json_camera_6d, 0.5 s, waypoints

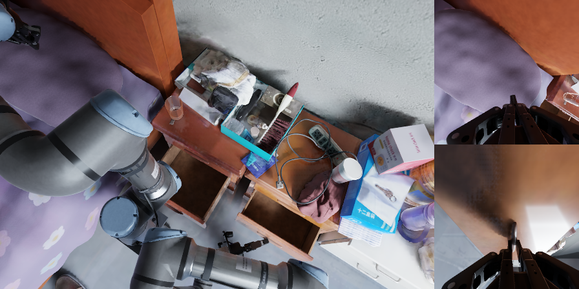R 216 433 1273, 95 -28 13, 2 -37 -93, 13. L -563 -309 885, 2 15 99, 100 -6 -1, 0. Camera 1072, 0 -37 -93
{"right": {"position": [0.216, 0.433, 1.273], "rotation": [-0.307, -0.887, 0.346, 0.022, -0.370, -0.929], "gripper": 0.013}, "left": {"position": [-0.563, -0.309, 0.885], "rotation": [-0.054, -0.987, 0.150, 0.998, -0.057, -0.011], "gripper": 0.000}}

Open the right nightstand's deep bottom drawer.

{"right": {"position": [0.194, 0.466, 1.260], "rotation": [-0.309, -0.886, 0.345, 0.020, -0.369, -0.929], "gripper": 0.000}, "left": {"position": [-0.563, -0.309, 0.885], "rotation": [-0.055, -0.987, 0.150, 0.998, -0.057, -0.011], "gripper": 0.000}}
